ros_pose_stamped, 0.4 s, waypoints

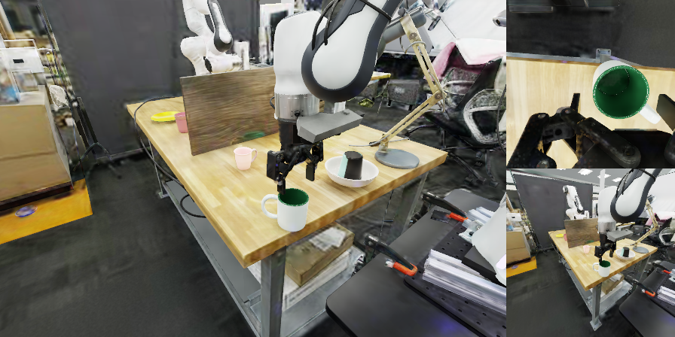R 367 198 109, -8 0 -100, 0 100 0, 88. Camera 15 567 439, 71 -50 -49, -59 -81 -2
pose: {position: {x: 0.3667, y: 0.1977, z: 0.1092}, orientation: {x: 0.002, y: -0.999, z: 0.000, w: 0.042}}
gripper: {position: 0.0876}

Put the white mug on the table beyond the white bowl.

pose: {position: {x: 0.3646, y: 0.2051, z: 0.1034}, orientation: {x: 0.002, y: -1.000, z: 0.003, w: -0.001}}
gripper: {position: 0.0880}
